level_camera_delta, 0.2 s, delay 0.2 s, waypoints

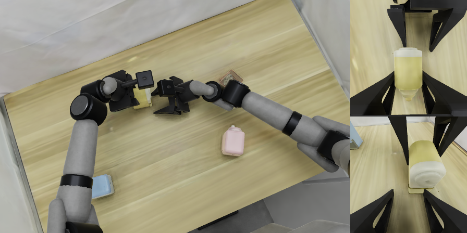R -59 921 266, -85 49 -17, -20 -1 98, 55. L -120 887 276, 40 91 10, 22 1 -98, 43. Camera 945, 0 97 24, 100 0 0

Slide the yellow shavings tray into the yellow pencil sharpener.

R510499501500500498525 L501502499499500500521
